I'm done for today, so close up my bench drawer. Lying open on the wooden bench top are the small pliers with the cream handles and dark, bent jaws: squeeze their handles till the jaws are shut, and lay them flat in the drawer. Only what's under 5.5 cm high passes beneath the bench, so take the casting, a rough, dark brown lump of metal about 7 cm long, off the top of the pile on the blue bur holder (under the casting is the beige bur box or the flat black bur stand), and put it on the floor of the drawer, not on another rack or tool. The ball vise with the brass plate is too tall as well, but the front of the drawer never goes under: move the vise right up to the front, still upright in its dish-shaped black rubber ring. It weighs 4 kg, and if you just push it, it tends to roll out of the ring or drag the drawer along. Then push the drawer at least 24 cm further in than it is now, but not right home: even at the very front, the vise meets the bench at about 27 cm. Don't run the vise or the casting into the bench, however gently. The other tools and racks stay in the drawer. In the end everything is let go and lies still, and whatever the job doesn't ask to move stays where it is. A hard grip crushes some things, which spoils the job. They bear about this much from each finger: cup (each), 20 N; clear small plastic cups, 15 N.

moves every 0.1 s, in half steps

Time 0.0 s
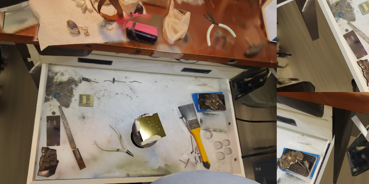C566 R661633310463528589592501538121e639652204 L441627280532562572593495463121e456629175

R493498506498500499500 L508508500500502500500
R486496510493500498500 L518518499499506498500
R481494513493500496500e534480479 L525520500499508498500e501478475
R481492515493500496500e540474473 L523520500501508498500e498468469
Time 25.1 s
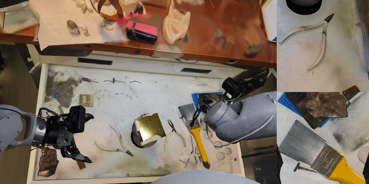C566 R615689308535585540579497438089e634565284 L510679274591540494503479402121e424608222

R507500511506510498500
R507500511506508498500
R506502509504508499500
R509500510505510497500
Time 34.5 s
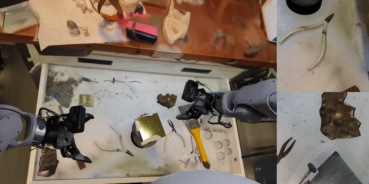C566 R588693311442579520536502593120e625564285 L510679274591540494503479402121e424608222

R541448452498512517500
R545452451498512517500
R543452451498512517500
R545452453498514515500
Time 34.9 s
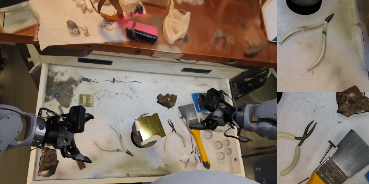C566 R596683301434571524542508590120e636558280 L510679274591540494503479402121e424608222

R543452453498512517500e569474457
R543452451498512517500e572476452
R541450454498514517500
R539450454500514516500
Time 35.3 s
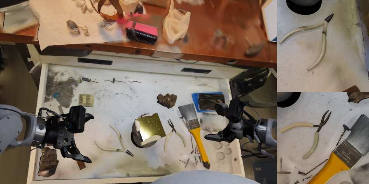C566 R603674291428563528547514587120e647553272 L510679274591540494503479402121e424608222

R541452454500514516500
R541452452498512517500
R539454454498512517500e541482452
R539458459500512515500e539484452
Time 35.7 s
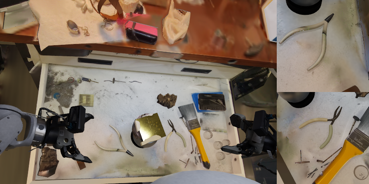C566 R611664281423554533551520584120e654550264 L510679274591540494503479402121e424608222

R523476479500508508500
R507492496
hold
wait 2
R502498499e503498495
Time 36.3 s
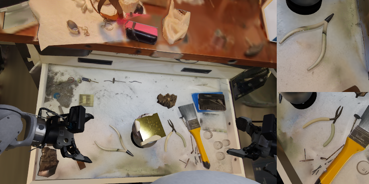C566 R612662279423553535552522582120e657549260 L510679274591540494503479402121e424608222

R511494503502502501500e510496485
R521488509504504501500e519494472
R533482514509506502500e530492457
R540478516511506503500e538494442
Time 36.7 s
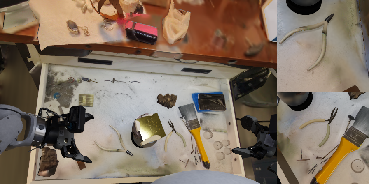C566 R617660280423550539554520582120e661548254 L510679274591540494503479402121e424608222

R546478517511508503500e545498430
R547478514514508505500e549506420
R542480509514506507500e551518414
R536488505515504508500e552532409
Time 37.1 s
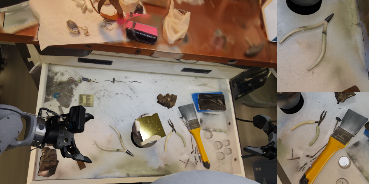C566 R625656281422544545556515582120e670550239 L510679274591540494503479402121e424608222

R525494501514504513500e552546409
R512502499512500515500e549562414
R497510497512496515500e544574424
R481518499512492515500e537586438
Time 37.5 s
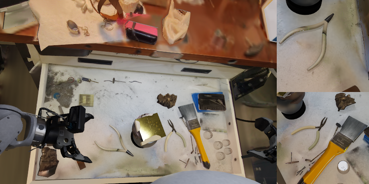C566 R626658280417533545552514584120e679562223 L510679274591540494503479402121e424608222

R463526500512486515500e531596454
R449528503512480515500e523602471
R437530505512474513500e516602490
R428530509511470510500e508600508
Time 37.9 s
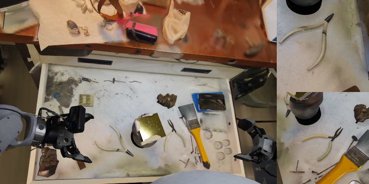C566 R616664278408523533536512592120e684581218 L510679274591540494503479402121e424608222

R422530511510468508500e502592524
R421526513513466503500e496582538
R425528512512464499500e490572548
R431524512512464497500e488560555
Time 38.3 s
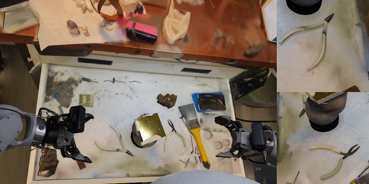C566 R601671279403521510512506599120e683596225 L510679274591540494503479402121e424608222

R440522514513466494500e485546560
R450518515514468492500e485532558
R460516515512472491500e485522552
R470512512510478491500e486514541
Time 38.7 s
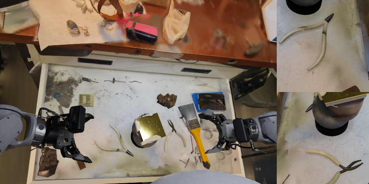C566 R592675281404527491490498600120e680603235 L510679274591540494503479402121e424608222

R480510510507484494500e489508530
R489506507503492495500e495504518
R495502503e498500507
hold
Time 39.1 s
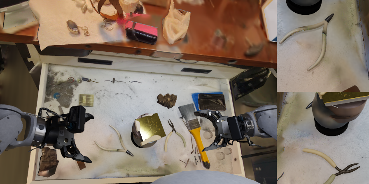C566 R590676282405530487485496599120e679604239 L510679274591540494503479402121e424608222

hold
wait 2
R494508502500498500500 L511506501500498500500
R486516504500496500500 L519512503502494499500
R485522504500496500500 L527514501503494497500
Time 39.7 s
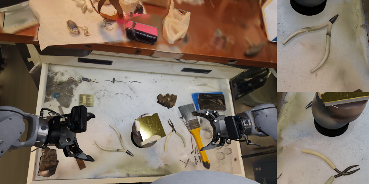C566 R589678283406530486484496599120e678605241 L512680275591541497506481402121e425609222

R484522502500496500500 L528516497503494497500
R484522502499494498500 L529518498503494497500
R488516503 L522512496e502504508
R488516503 L520512497502496499500e501502510
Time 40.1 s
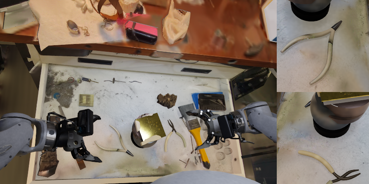C566 R586681283406530483481496598120e676608245 L516683275592539502509483402121e426612222

R486520504498496499500 L521512503502494499500
R484522502e484506531 L527514499501494498500
R482522503500496500500e482504534 L529514498503492497500
R485522504499494498500 L528516497503494497500
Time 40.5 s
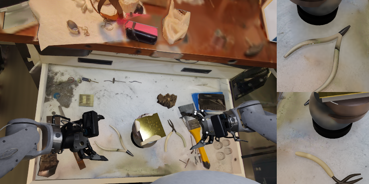C566 R583685284407531480478497598120e673609249 L521686276592538508514486402121e427614222

R483520507 L528516497501494498500
R483520507500496500500 L527516499501492498500
R486518504500496500500 L522516498502494499500
R486520502499496498500 L522516498502496499500
